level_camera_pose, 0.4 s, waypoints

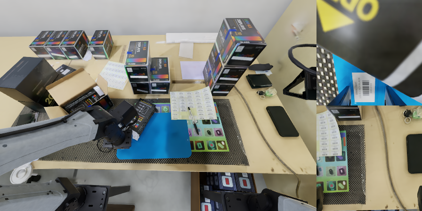R 377 263 197, 1 90 44, 100 1 -5, 98. L -162 544 139, -1 100 0, 100 1 4, 35. Camera 560, -2 85 52, 100 2 0
R594566299501590544600501495098 L459636285499600500600501504035

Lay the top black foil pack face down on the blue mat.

L460618285500600500600500504036
